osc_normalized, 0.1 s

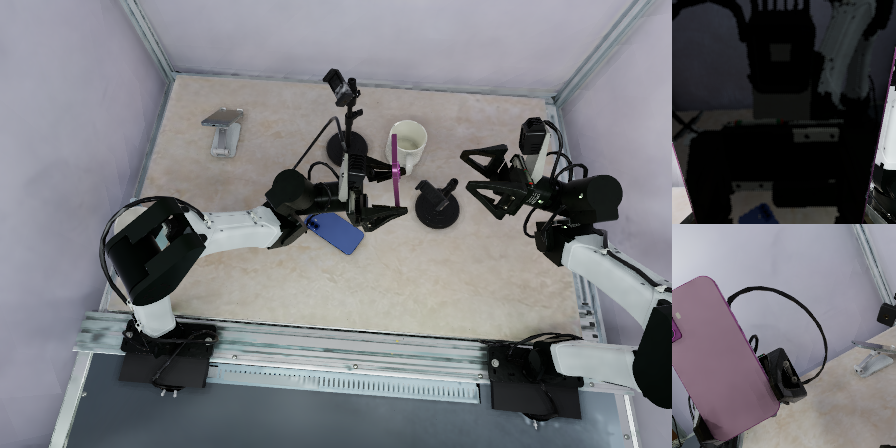R 299 -177 320, 17 97 15, 89 -9 -44, 91. L 261 -58 298, 4 -96 27, -100 -4 2, 71. Camera -39 38 883, 36 2 -93, 7 -100 1

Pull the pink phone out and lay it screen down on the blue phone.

[-0.008, 0.084, 0.021, 0.007, -0.155, 0.045, -0.99, 0.000, 0.000, 0.000, 0.000, 0.000, 0.000, 0.33]
